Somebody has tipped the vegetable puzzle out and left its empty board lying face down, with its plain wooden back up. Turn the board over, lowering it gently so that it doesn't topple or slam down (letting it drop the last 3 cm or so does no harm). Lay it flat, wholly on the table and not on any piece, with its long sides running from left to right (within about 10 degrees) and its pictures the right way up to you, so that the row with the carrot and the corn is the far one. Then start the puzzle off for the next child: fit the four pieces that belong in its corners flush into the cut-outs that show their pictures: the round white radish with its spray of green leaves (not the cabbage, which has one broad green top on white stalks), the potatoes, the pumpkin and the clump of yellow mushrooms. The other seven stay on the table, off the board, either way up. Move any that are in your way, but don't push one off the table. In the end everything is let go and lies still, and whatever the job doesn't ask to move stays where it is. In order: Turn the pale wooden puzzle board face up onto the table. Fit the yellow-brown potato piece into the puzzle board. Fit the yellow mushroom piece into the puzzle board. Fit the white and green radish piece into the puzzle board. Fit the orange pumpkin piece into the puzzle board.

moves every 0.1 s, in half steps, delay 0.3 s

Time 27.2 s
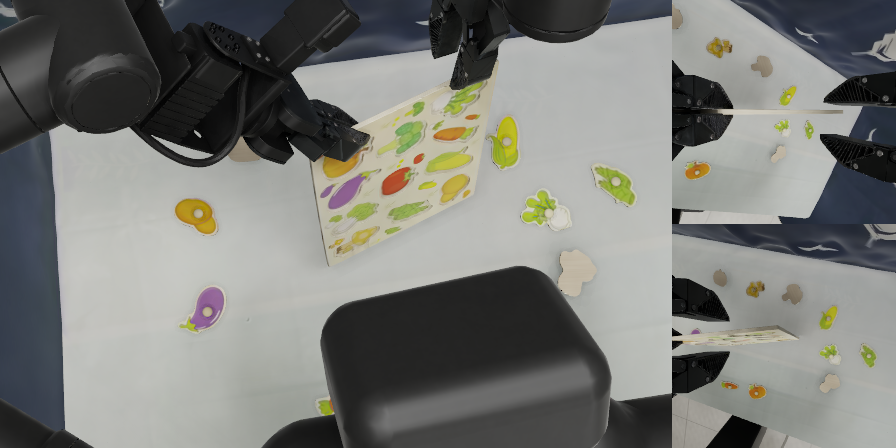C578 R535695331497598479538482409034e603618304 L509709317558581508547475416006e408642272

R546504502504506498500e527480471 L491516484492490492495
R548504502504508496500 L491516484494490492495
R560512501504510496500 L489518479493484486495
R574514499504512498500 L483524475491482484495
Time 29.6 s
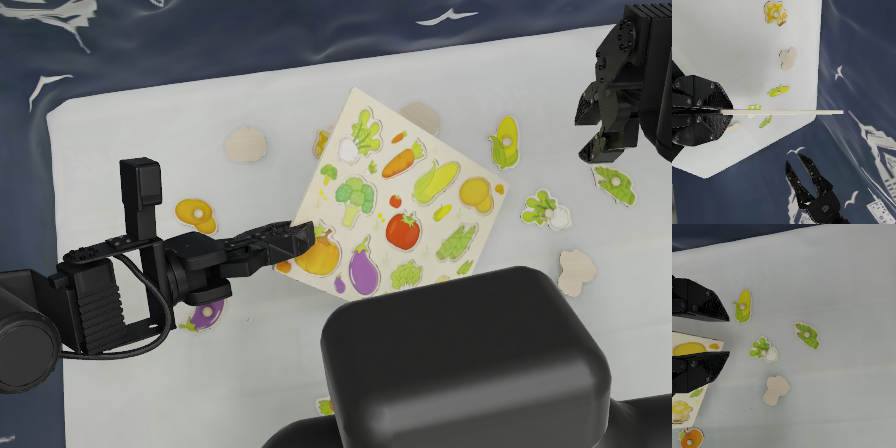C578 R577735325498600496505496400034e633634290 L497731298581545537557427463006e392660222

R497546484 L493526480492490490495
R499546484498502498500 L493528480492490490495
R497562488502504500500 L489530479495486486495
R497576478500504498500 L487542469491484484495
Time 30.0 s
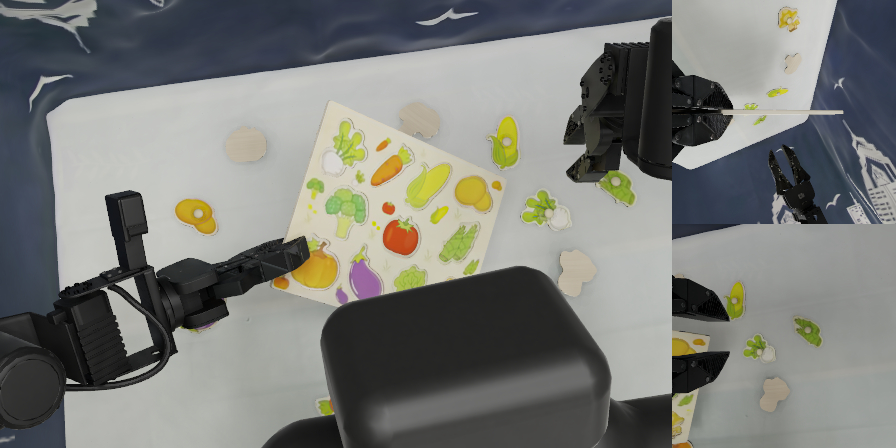C578 R576746323499600498503498400034e632639294 L495736295581539543553420472006e392661219

R499546484 L495528478492490490495
R497546484498502500500 L495528478492490490495
R497562488502504500500 L491532478493486486495
R497574478498504498500 L489544469489484483495
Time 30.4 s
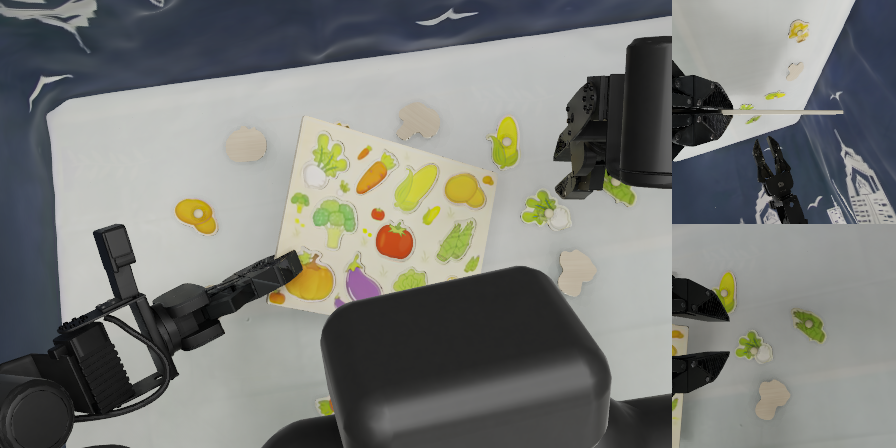C578 R575757320499600499500499400034e630645297 L492741292580533550548415480006e392663219

R497566478498504498500 L490548467489482481495
R497554484 L490548467491482482495
R497542486498502500500 L492544468491486486495
R498524492 L499524476494494492495e504520500
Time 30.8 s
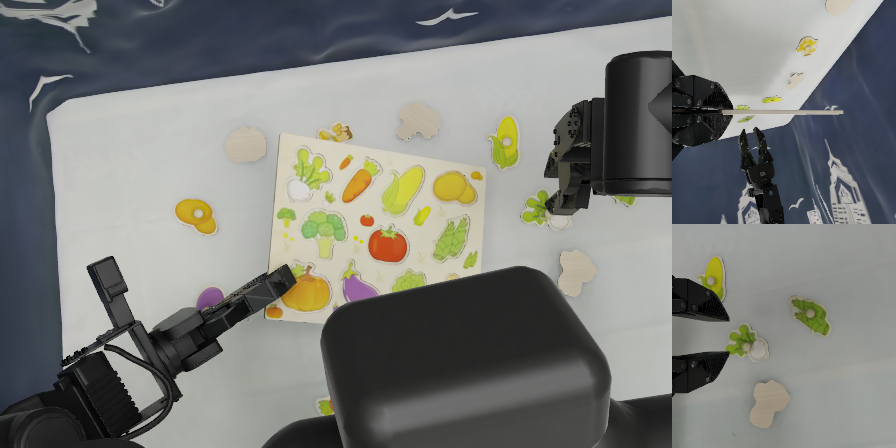C578 R575769318499600501497501400034e627651299 L490748289577527558540409489006e393666221

R500510494 L501518482496496492495e504518496
R500502498 L497516486496494492495
L497520486496492492495
L499514488498494492495
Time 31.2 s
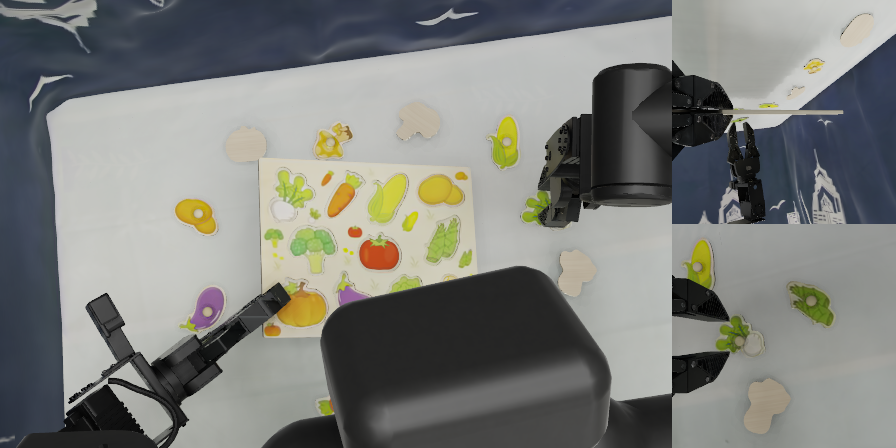C578 R574775316500600500496500400034e626655301 L488755285574523563533406497006e394673225

L503514486496496494495
L501512488496496494495
L501510488498496494495
L499512488498496494495
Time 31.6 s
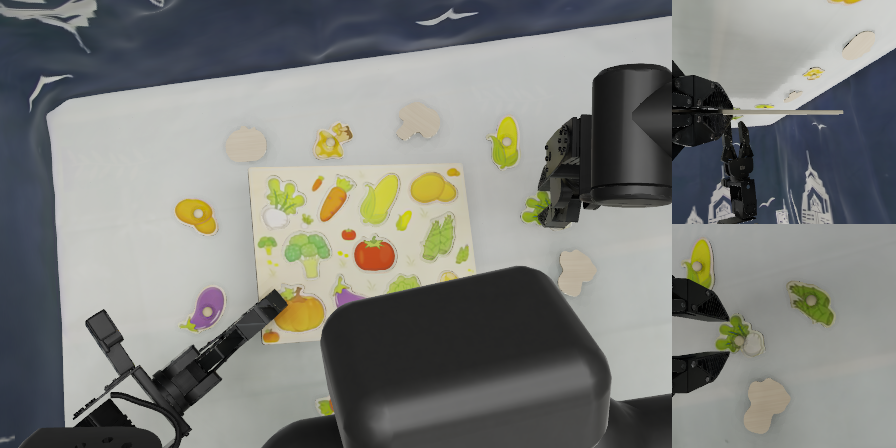C578 R574776316500600500496500400034e626655301 L486758283571521567528404500006e395676226

L500508490
L504502492
L504498496
L504498496
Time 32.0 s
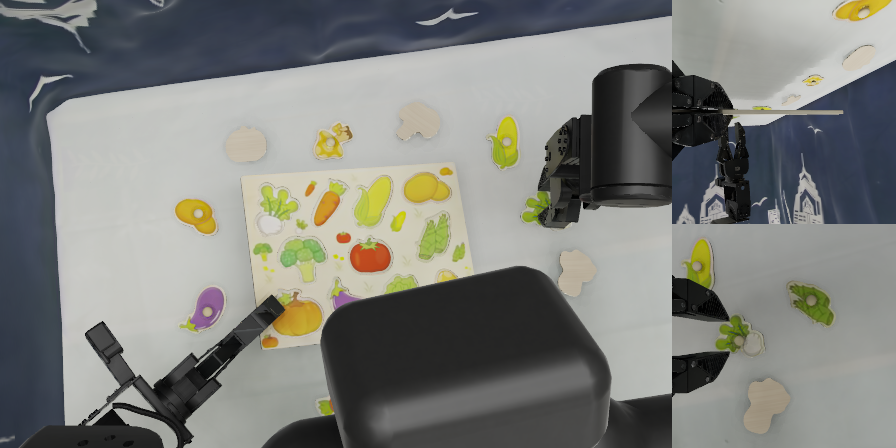C578 R574776316500600500496500400034e626655301 L486760282569520569525403503006e396679226

L504498496
L504498496
L502498496
L502498498
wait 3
L496518502
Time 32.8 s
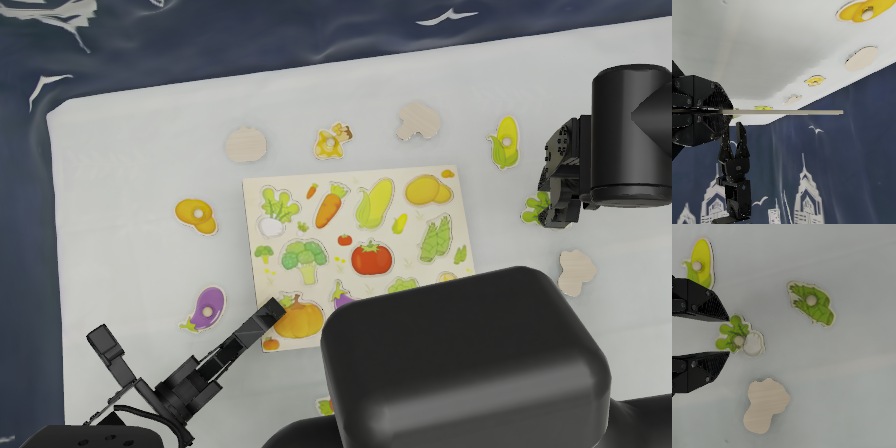C578 R574776316500600500496500400034e626655301 L486760281570519569524403503006e396680227

L494536506
L492546510
L491542512
L490540506497500518514
L488536501495500532510
L486528501494500536518
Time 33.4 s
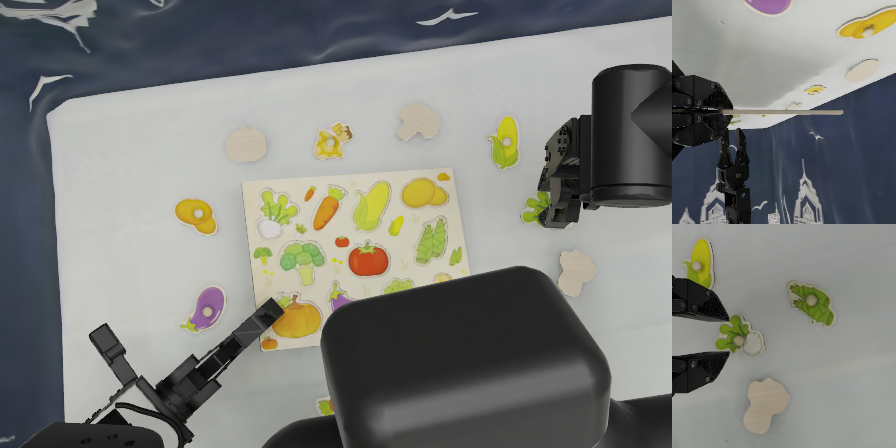C578 R574776316500600500496500400034e626655301 L485767282570519569524403503006e397683229

L488524503496500538513
L488522503496498536513
L486522501494498534508
L466514498497498528500e493482480
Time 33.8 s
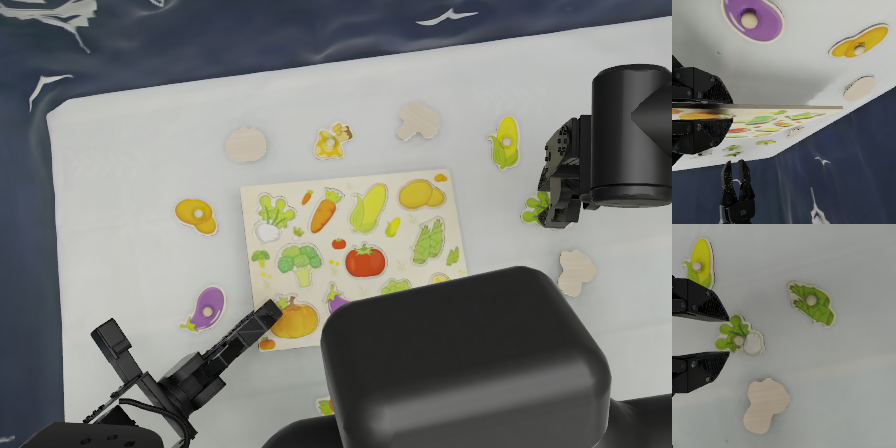C578 R574776316500600500496500400034e626655301 L483774282564536567545411506020e397683229

L454504500499498518500e489472473
L460506496497498512500
L472488499497500514500
L470476501497498520500
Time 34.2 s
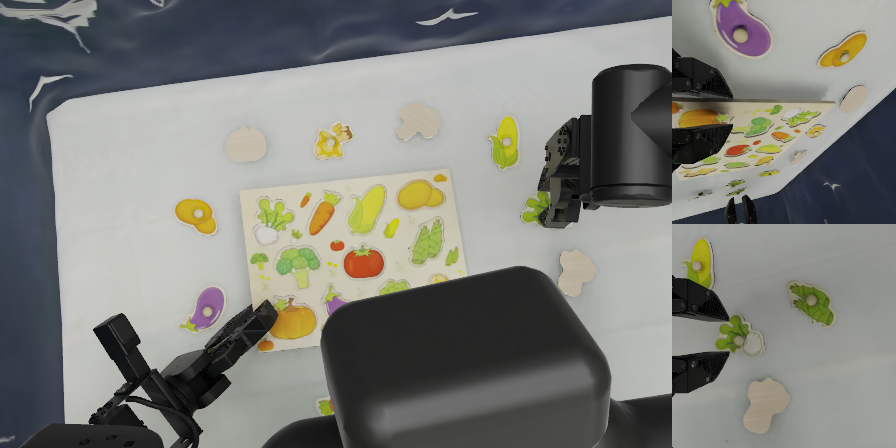C578 R574776316500600500496500400034e626655301 L477778282554552566564423508031e396680227

L474468503497498526500
L484466499495498528500
L492476504499498516500
L498490504
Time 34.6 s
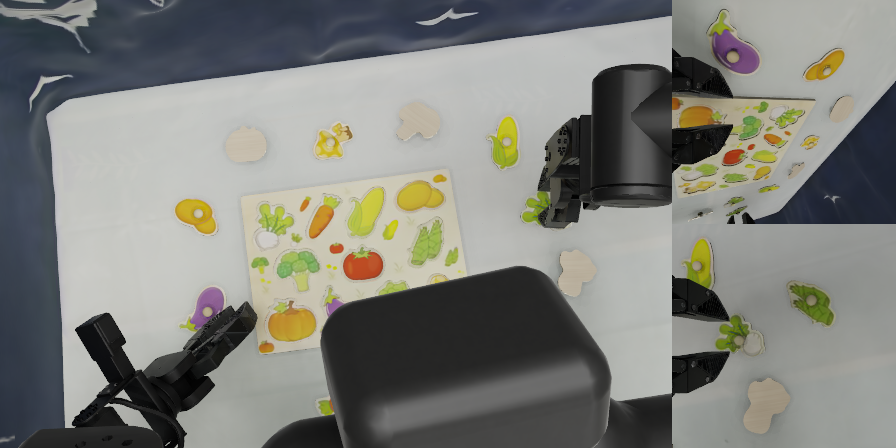C578 R574776316500600500496500400034e626655301 L473775281548559565572431509031e394674223

L494502502
L496504502
L496504502
L496502502
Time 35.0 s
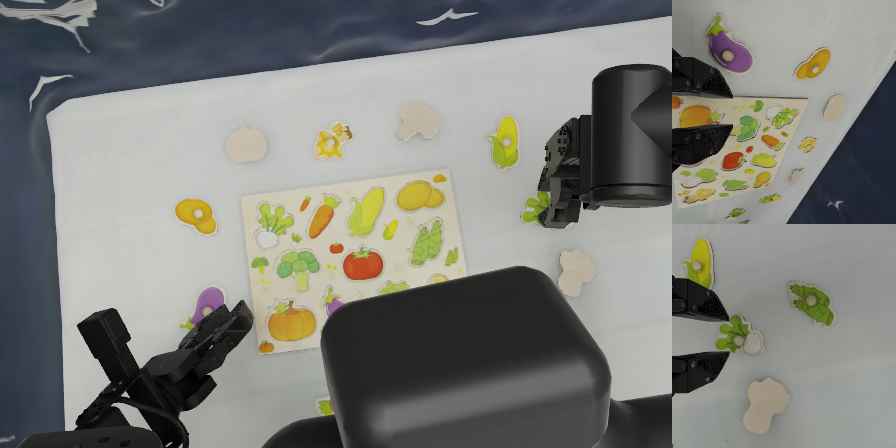C578 R574776316500600500496500400034e626655301 L472771281542563565578438510031e393670220

L496502500
hold
hold
L491504518488500507500
L482506533475502515500
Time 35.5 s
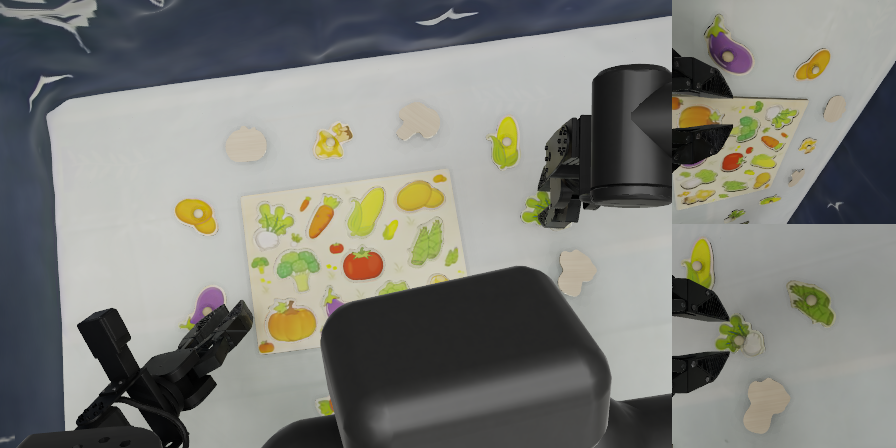C578 R574776316500600500496500400034e626655301 L472771281542564565578439510031e393670220

L483490555477502517500
L483490559479502519500
L485492557477504519500
L487492559477504517500
L487490561479504517500
